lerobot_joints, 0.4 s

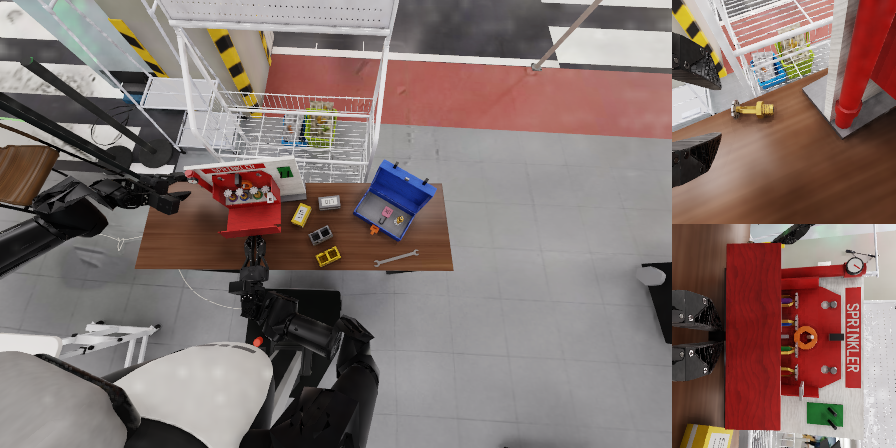R joints -8 -21 78 -93 -17 -14 -64, 388 37 115, 99 14 -9, 14 -99 1, 10. L joints -69 63 -94 -92 -13 10 -39, 574 312 112, 48 -16 -86, -78 38 -50, 47. Camera 240 -253 854, 26 0 -97, 2 -100 0
{"right_j1.pos": -8.1, "right_j2.pos": -21.1, "right_j3.pos": 77.9, "right_j4.pos": -92.9, "right_j5.pos": -17.4, "right_j6.pos": -14.3, "right_j7.pos": -64.2, "right_grip.pos": 11, "left_j1.pos": -68.9, "left_j2.pos": 62.6, "left_j3.pos": -93.8, "left_j4.pos": -92.2, "left_j5.pos": -12.9, "left_j6.pos": 9.9, "left_j7.pos": -38.5, "left_grip.pos": 48}

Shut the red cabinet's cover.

{"right_j1.pos": -12.8, "right_j2.pos": -24.7, "right_j3.pos": 72.4, "right_j4.pos": -117.5, "right_j5.pos": -32.8, "right_j6.pos": 10.7, "right_j7.pos": -68.3, "right_grip.pos": 5, "left_j1.pos": -68.9, "left_j2.pos": 62.6, "left_j3.pos": -93.8, "left_j4.pos": -92.2, "left_j5.pos": -12.9, "left_j6.pos": 9.9, "left_j7.pos": -38.5, "left_grip.pos": 48}
